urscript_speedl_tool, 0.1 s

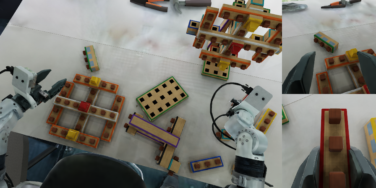R 332 632 218, 49 69 53, 73 0 -68, 31. L -250 543 278, 51 31 80, 85 -1 -53, 56. Camera 687, 0 92 38, 100 0 0

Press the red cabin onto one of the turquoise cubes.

speedl(in_tool([-0.039, 0.008, 0.014, -0.01, -0.09, -0.03]), a=5) # right
rq_move(255) # right
speedl(in_tool([0.000, 0.000, 0.000, 0.00, 0.00, 0.00]), a=5) # left
rq_move(83) # left
